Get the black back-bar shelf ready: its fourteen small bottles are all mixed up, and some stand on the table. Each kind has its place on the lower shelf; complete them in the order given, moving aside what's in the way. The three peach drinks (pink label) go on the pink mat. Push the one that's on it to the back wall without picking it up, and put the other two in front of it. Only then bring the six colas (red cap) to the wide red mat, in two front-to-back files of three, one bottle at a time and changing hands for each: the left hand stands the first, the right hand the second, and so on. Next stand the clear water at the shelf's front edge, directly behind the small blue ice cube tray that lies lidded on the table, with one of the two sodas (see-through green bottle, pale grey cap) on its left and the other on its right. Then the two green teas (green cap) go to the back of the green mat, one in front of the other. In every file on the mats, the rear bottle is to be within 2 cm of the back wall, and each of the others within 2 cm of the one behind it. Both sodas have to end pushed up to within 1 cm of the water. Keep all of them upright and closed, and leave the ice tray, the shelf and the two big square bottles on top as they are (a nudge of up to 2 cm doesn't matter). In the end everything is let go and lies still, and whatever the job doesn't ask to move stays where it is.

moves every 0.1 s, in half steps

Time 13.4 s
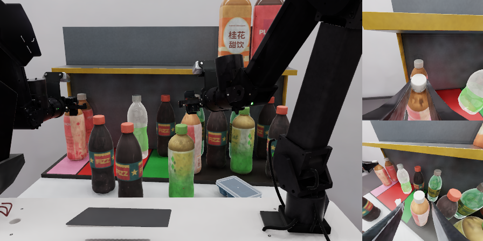C516 R511542452460528587591499542054 L414548486517504598598501483028

L501488498504500499528
L501498498501500498528
L501500498500500500519
hold
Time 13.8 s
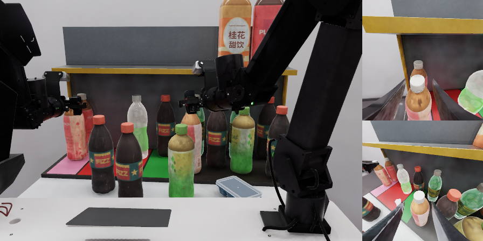C516 R511542452460527587591499542054 L414547486518502598598500482054

hold
hold
R490512518 L497498491
R483524535500498500500 L495492482498498499500
R481526540502498501490 L495486475
